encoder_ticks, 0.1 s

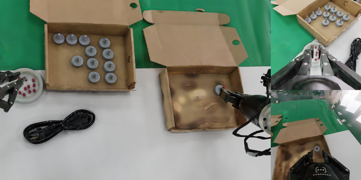R joints 16 44 -128 104 6 -59 154, 363 -311 73, 49 -14 -86, -27 -96 0, 39. L joints -19 -54 114 -69 -114 42 -4, 409 263 107, 49 -51 -71, -72 -69 0, 12. Camera 141 210 865, 28 -28 -92, -11 -96 26
2231,2552,595,3236,2116,1376,3799,39,1827,1432,3347,1265,753,2527,2002,12

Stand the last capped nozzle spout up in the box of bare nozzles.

2260,2516,582,3137,2110,1432,3780,39,1827,1432,3347,1265,753,2527,2002,11
